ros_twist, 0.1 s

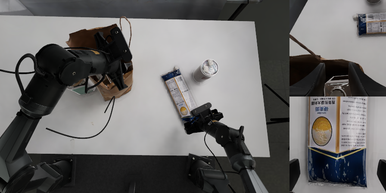R 219 -282 51, 27 12 -96, 42 -91 0, 99. L 386 11 287, 39 -44 -81, -88 -43 -19, 27. Camera 194 -42 747, 17 -2 -99, 1 -100 2

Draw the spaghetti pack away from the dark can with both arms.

right_twist: {linear: {x: 0.000, y: 0.000, z: 0.000}, angular: {x: 0.00, y: 0.00, z: 0.00}}
right_gripper: {position: 0.100}
left_twist: {linear: {x: -0.036, y: -0.078, z: -0.006}, angular: {x: -0.10, y: -0.01, z: -0.09}}
left_gripper: {position: 0.022}
